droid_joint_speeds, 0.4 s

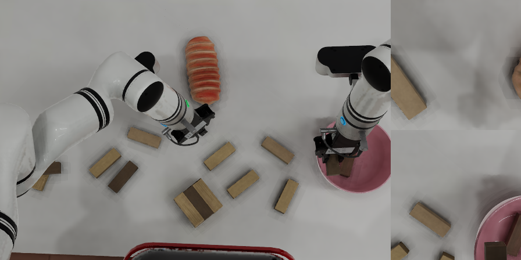R joints 55 85 -137 -65 81 82 34, 310 -229 108, -18 -1 -98, 9 -100 0, 21. L joints -65 -110 145 42 -86 -49 -78, 368 13 40, 4 -29 -96, 63 -74 25, 0. Camera 104 15 1061, 25 1 -97, 4 -100 0

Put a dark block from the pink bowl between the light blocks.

[0.29, 0.53, 0.09, -0.03, -0.19, -0.06, 2.00, 1.00, 0.00, 0.00, 0.00, 0.00, 0.00, 0.00, 0.00, 1.00]
